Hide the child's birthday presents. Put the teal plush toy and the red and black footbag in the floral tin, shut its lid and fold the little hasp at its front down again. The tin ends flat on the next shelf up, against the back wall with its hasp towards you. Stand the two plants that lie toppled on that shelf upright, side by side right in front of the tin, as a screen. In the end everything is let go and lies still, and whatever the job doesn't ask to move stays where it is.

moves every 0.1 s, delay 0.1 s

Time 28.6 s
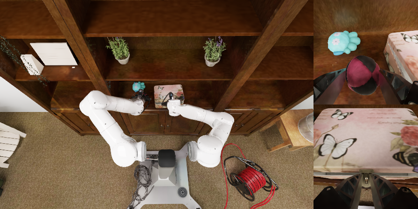C561 R524791411496582557600500507014e602734345 L470786426507568573600499491046e422674343

R500491501497500499490
R499490502498500500490e501478511 L501499499
R500490502498500500490e503473512
R500492502497500499490
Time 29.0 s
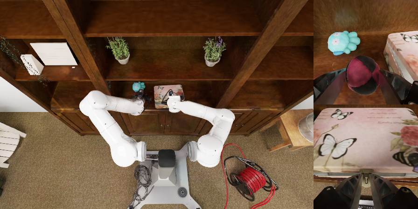C561 R524787411496585552600500508014e602729349 L470786426507568573600500491046e422674343

R500495501
R500496501e501489504
R500497501e502490503
hold
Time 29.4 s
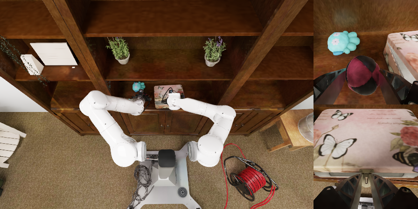C561 R524786412496587550600500507014e602723351 L471786426507568573600500491046e422674343

hold
hold
R500504497508499501533
R500509494515499501533
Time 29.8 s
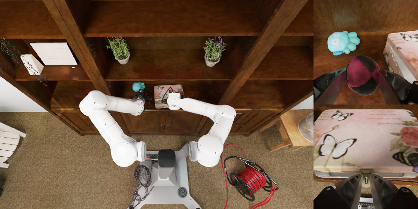C561 R525785412496585553600500507017e602723351 L471786426507568573600500491046e422674343

R498515490516499501525e510504491
R496513493516499501506e506502494
R499512497516499500500
R498512500516499501500
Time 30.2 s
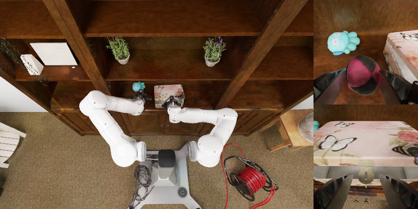C561 R525789412495569572600500507045e606726347 L471786426507568573600500491046e422674343

R499510504516499501500
R500509506516499500500
R499505508517500500500
R498502508517500501500
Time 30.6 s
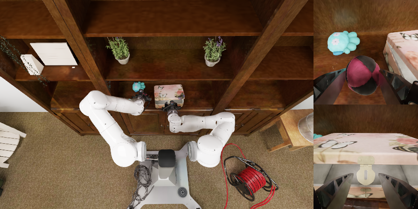C561 R524791414493548587600500508045e605732344 L471786426507568573600500491046e422674343

R500490509516500501500
R501479511516500500500
R499468515515500500500
R499466517512500500500
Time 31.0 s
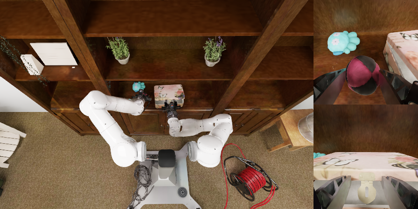C561 R524785419492525596600500508045e603735344 L471786426507568573600500491046e422674343

R498459525509500501500
R498457530506500501500e503492503
R497458534504500501500e503491504
R499463536
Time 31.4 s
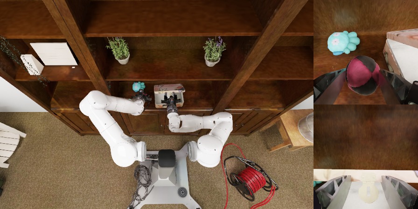C561 R523770429492515599600500508045e603733346 L471786426507568573600500491046e422674343

R499472531
R499483521
R498491514
R499492512
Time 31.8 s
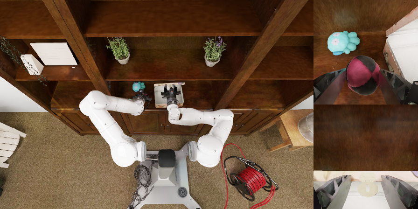C561 R522761439493514599600500508045e603729348 L471786426507568573600500491046e422674343

R499492510
R499493508
R498494508
R498494508
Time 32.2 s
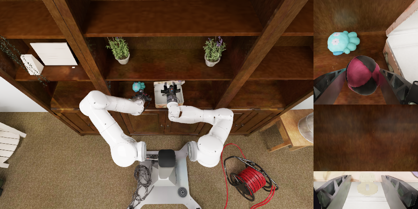C561 R522759442493514599600500507045e602728349 L471786426507568573600500491046e422674343

R498493507
R499494506e500503499
R499495504e500503498
R499497502
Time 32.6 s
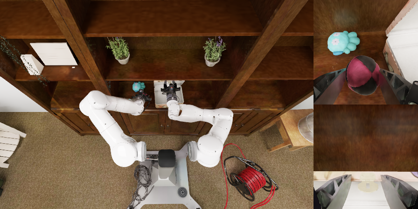C561 R522758445493514599600500507045e602728349 L471786426507568573600500491046e422674343

R499498501
R499498501
R499498501
R499498501
R499498501
R499498501
R499498500
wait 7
R502505486 L515500503500497500490
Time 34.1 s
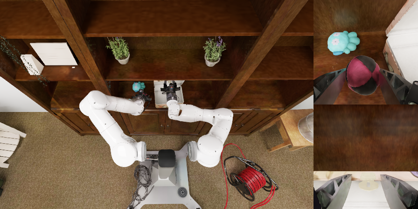C561 R522757445492514599600500508045e602729349 L471785426507568573600500491046e423674344

R504511472 L529501506500494500490
R504518465 L539500508501494500490
R503514477 L524500506501496500490
R514512486497496496500 L524500505500496499490
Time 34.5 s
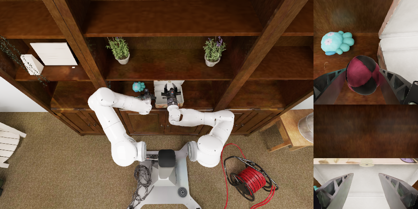C561 R523760436492513599600500508045e605730346 L481786428501568573600500499046e432676350

R528513488497493493500 L527501507500493500490
R535517486496492492500 L538499508501493499490
R522512489497495495500 L525499506501495499490
R523511491497495495500 L520499505499495499490
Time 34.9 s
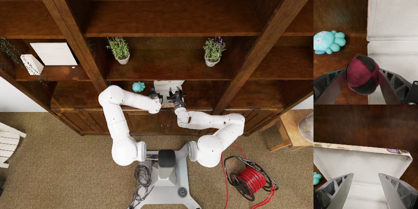C561 R533764431485517597598493517045e617724337 L492786430495568573600500508046e442679356

R526513488496492493500 L520500506497492500490
R538516488496494491500 L528499506497492499490
R524511490497496495500 L518499505498494499490
R524511490497496495500 L514500505497494499490
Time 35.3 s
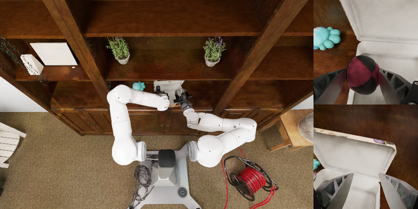C561 R543767428477522595595485526045e626717327 L500786432488571570598500518046e451682360

R528512487497494494500 L513503505495491499490e521506504
R537515487496495493500 L518502505494490498490
R525511490497497495500 L512500505496493499490
R525510491498497495500 L507512506499497499490
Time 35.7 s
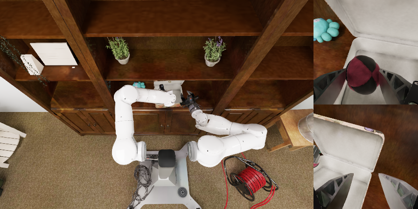C561 R554770424472526592592478534045e632711316 L505787433481576562596500529046e459685361

R528513487497494495500 L505525506
R537514488496496494500 L504530506499499500490
R527511492497498496500 L503520506
R521509493498498497500 L501518506
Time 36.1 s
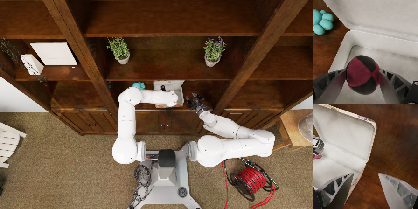C561 R564774420468531589587473541045e636706306 L508796435480577561595500532046e463692363

R520509492498497497500 L500518505
R522509493498498497500 L499518503
R517508494498499497500 L500514503
R513507495499499498500 L500511503
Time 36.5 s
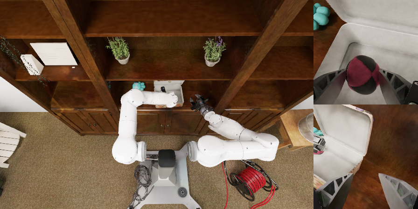C561 R571776418465534587584470545045e636704301 L508802437480577561595499532046e466697363

R511506496499499498500 L500509502
R511506496 L500508502
R509506496498499499500 L500508502
R509506496 L500507502
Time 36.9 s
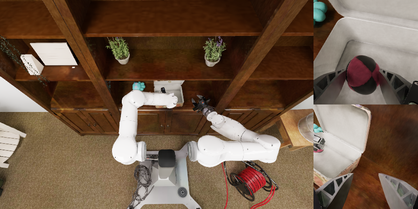C561 R574777417464535586583469547045e637703298 L508806438480577561595499532046e467699363

R510505497499500499500 L500507502
R508504497 L501506501
R505504498 L500503501e505499500
R503504498 Le505497500
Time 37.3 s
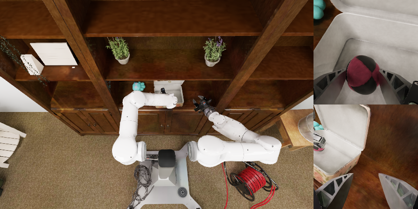C561 R577777416464536586582468548045e637702297 L508808438480577560595500532046e467701363

R502504498 L499499502
R502503498
R502503498
R502503498
R501502499
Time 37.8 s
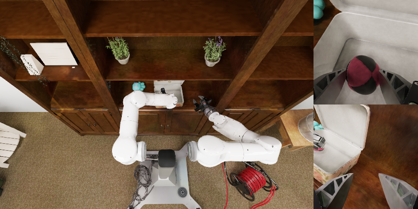C561 R577778416464537586582468548045e637702297 L507808438480577561595500532046e468700363

hold
hold
hold
L500500500500500500517
L500500500500500500517
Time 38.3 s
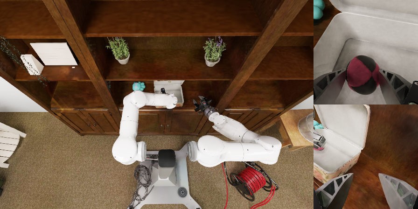C561 R577778416464537586582469548045e637702297 L507808438480577561595500532048e468700363

L500500500500500500511
hold
hold
hold
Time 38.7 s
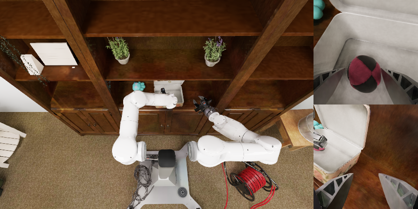C561 R577778416464537586582469548045e637702297 L507808438480577561595500532061e468699363

hold
L502482494
L504465487
L507456485
L507458483
L490474494503504497500
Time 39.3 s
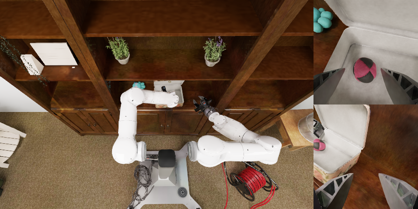C561 R577778416464537586582469548045e637702297 L509794434480577561595500532061e464691362

L474491505505507495500e453492497
L470502504503505497500e459499497
L476505503503505496500
L473505508504507495500
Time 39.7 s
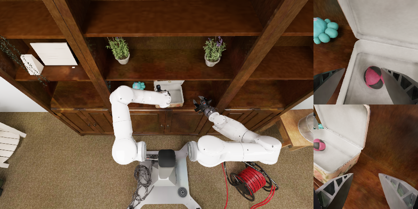C561 R577778416464537586582469548045e637702297 L501790435489573567597492524061e451686360

L463508511504506496500
L478506505502503498500e485495495
L479506504500502499500e490493495
L474503510501504498500
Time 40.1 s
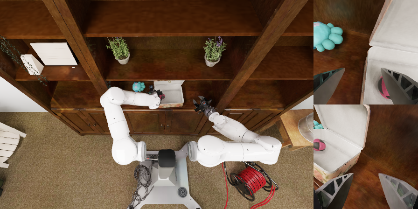C561 R577778416464537586582469548045e637702297 L490792439498570571598486517061e440685357

L462506512501502498500
L477504507
L479504507501501499500
L474504511e489498494
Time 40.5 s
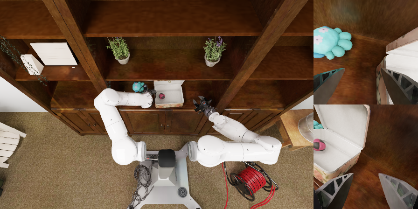C561 R577778416464537586582469548045e637702297 L480793443502569572598483513061e433685354

L461507513500501499500e487498493
L477503508
L475503508
L474504510500501499500
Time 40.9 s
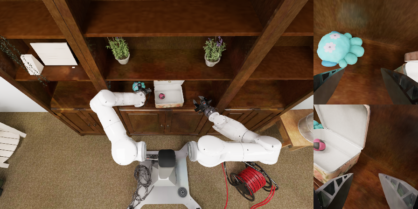C561 R577778416464537586582469548045e637702297 L469795446505569573598481511061e429685352

L465505513
L476505508500500500500
L482503506500501499500
L483503505
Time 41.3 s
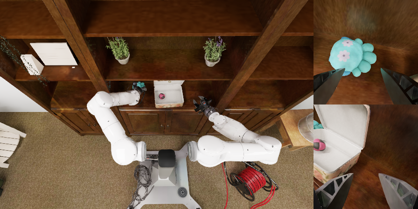C561 R577778416464537586582469548045e637702297 L459796450506568573597480510061e425686350

L481504506e500499500
L487503504e503498501
L488502504500501500500
L491502503
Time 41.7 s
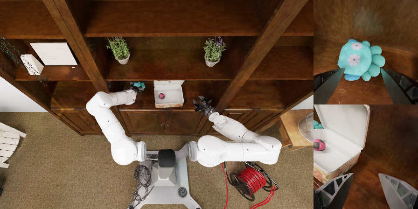C561 R577778416464537586582469548045e637702297 L453797452508568573597479509061e424687350

L491502502
L493503501
L492502502
L492502501e503498502
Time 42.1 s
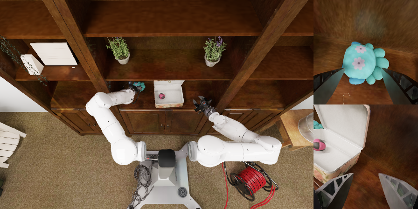C561 R577778416464537586582469548045e637702297 L450797453508568573597479509061e424687349

L494502501e505497502
L497501501
hold
hold
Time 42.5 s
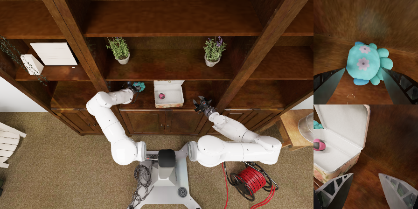C561 R577778416464537586582469548045e637702297 L448798454508568573597479509061e425687350

hold
L500500500500500499525
L500500500500500499525
L499500499500500500514
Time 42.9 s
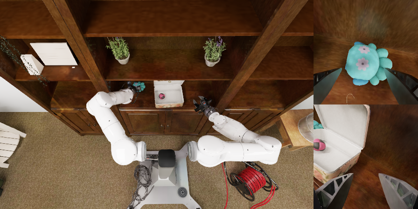C561 R577778416464537586582469548045e637702297 L449798454508568573597479509078e425687350

hold
hold
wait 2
L502510510500497499500
L504518518500494499500
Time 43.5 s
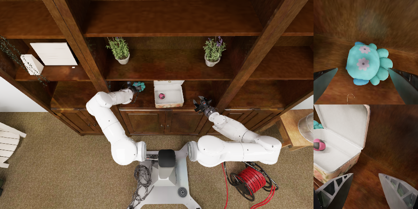C561 R577778416464537586582469548045e637702297 L448798454508568573597478510085e425688350

L506519518500494500500
L503511514501496500500
L502508512
L501508511
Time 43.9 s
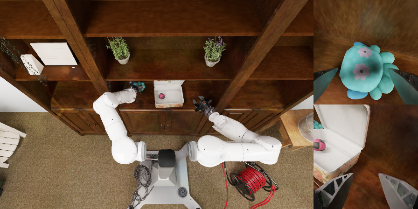C561 R577778416464537586582469548045e637702297 L449805460503568573596478516085e430694354

L502508509e512508506
L501506508e511506505
L500506506
L500506505
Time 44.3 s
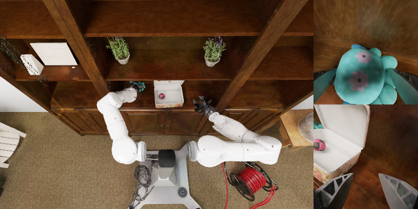C561 R577778416464537586582469548046e637702297 L450807464503567574596478516085e434698357

L501506505
L502505505
L502504504
L502502502
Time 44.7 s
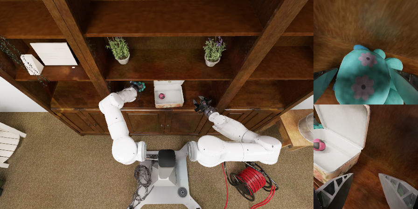C561 R577778416464537586582469548046e637702297 L449809466503568574596478516085e435700357

L502500501
L502500500
L502500500
hold
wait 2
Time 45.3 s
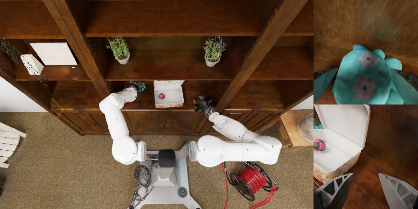C561 R577778416464537586582469548046e637702297 L450810466503568574596478516085e436701357

hold
L500500500500500500460
L500500500500500500460
L500500500500500500460
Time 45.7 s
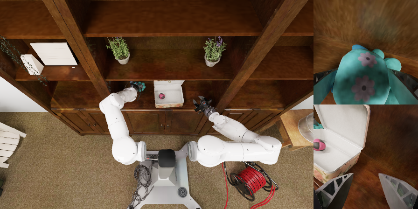C561 R577778416464537586582469548046e637702297 L450810466503568574596478516071e436701357

L500500500500500500460
L500500500500500500460
L500500500500500500460
hold
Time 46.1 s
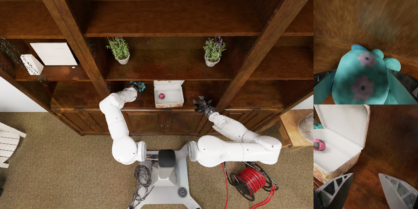C561 R577778416464537586582469548046e637702297 L450810466503568574596478516070e435699357

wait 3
L505479493
L510458486500501500490
L516448481
L517453475
L520471470499502500490
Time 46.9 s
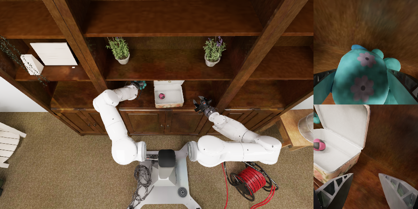C561 R577778416464537586582469548046e637702297 L454793461504567574596478516070e432687354

L520483470
L520492468499502500490e489488489
L512494481e490495492
L515497482
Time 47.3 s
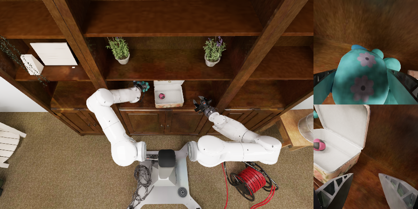C561 R577778416464537586582469548046e637702297 L462787449505568573597478514070e428678349

L519498477500501500490
L524500470
L515499482
L520500486500502500490
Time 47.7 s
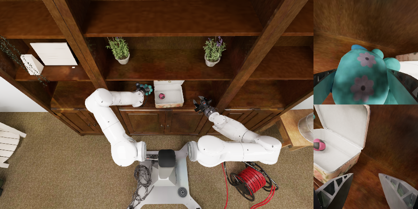C561 R577778416464537586582469548046e637702297 L469786441506568573597478513070e428675348

L526498486500502500490
L535499481499503500490
L520499489
L522499494499501499490e504505504
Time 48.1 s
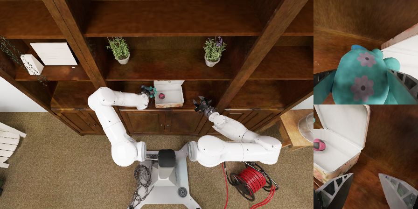C561 R577778416464537586582469548046e637702297 L480786435508569572597478510070e431675350

L529500497498500500490e508508507
L539499496498502499490
L525498498
L522499499499501500490
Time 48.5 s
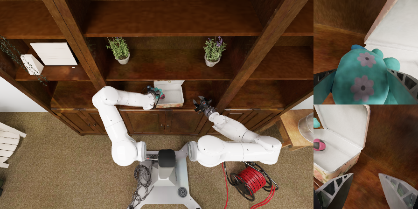C561 R577778416464537586582469548046e637702297 L491786434510570570597477509070e436677353

L528500499
L538498498498502500490
L522499499e506509505
L522498501e505511505
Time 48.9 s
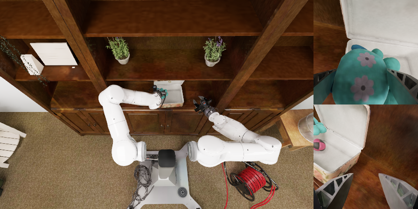C561 R577778416464537586582469548046e637702297 L503786433511572568597478508070e442678356

L529500499498500499490
L539498498498502499490
L522497501
L522500499499501500490
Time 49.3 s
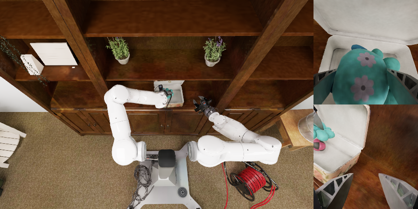C561 R577778416464537586582469548046e637702297 L515786433512574567597478507070e448681359

L528502499498501500490
L538501498e521513506
L521499501e510511504
L513513503499500499490
